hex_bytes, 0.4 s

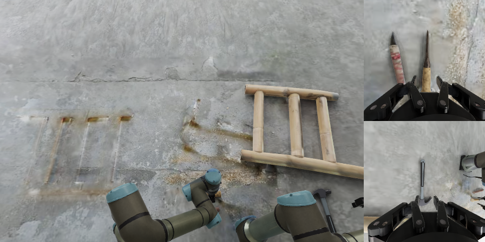R 737 1287 258, -28 96 -3, -95 -28 -9, 45. L 65 1488 371, -1 100 0, -5 0 100, 62. Camera 1530, -6 87 50, 100 7 0

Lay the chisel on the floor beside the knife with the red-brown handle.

8008008008008008007BD9AC852386800800800496
